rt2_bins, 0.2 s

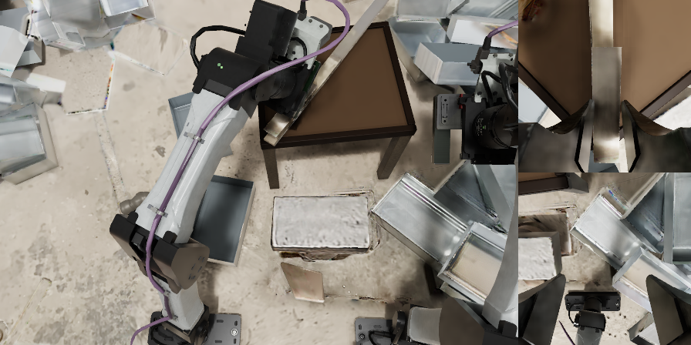R 274 -271 316, 45 -1 -89, -2 -100 0, 87. L 401 4 296, 52 -39 -76, -59 -80 1, 29. Camera -9 -3 884, 40 10 -91, 4 -99 -10

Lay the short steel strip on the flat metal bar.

0 128 128 128 128 128 128 0 128 128 128 128 129 129 255
